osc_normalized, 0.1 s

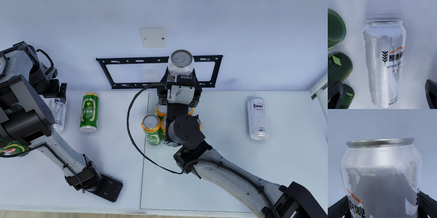R 335 112 331, 94 28 21, 30 -95 -5, 67. L 206 597 107, -10 14 -98, 47 -87 -17, 98. Camera -1 3 787, 42 21 -88, 37 -93 -5

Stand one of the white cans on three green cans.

[0.001, 0.008, -0.028, -0.016, 0.006, 0.003, 0.49, 0.000, 0.000, 0.000, 0.000, 0.000, 0.000, -1.00]
